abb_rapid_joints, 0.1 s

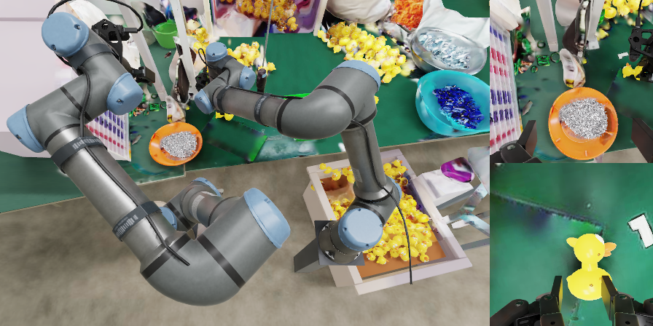R joints -40 -126 -79 -65 90 -30, 558 143 74, 0 0 -100, 98 -19 0, 39. L joints -45 -54 -110 -84 71 39, 376 370 418, 48 1 -88, 2 -100 0, 88. Camera -189 39 1001, 46 1 -89, 1 -100 0
T_ROB_R: MoveAbsJ [-40.3,-126.1,-79.2,-64.8,90.2,-30.0], vmax, fine, tool0;
T_ROB_R: g_MoveTo 39.0;
T_ROB_L: MoveAbsJ [-45.3,-54.2,-110.0,-84.3,71.0,39.4], vmax, fine, tool0;
T_ROB_L: g_MoveTo 87.6;

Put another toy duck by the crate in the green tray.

T_ROB_R: MoveAbsJ [-40.4,-128.2,-76.6,-65.5,90.2,-30.2], vmax, fine, tool0;
T_ROB_R: g_MoveTo 39.6;
